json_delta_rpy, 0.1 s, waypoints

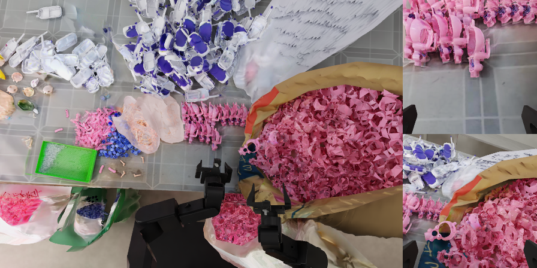R 429 -228 339, 96 -1 -28, 8 -96 28, 99. L 508 -38 114, 71 3 -70, -4 -100 -9, 99. Camera 449 9 1509, 13 1 -99, 5 -100 0

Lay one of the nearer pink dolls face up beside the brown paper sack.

{"left": {"position": {"x": 5.1, "y": -4.7, "z": -10.0}, "rotation": {"roll": -0.4, "pitch": 0.0, "yaw": 0.1}, "grip": 0.59}}
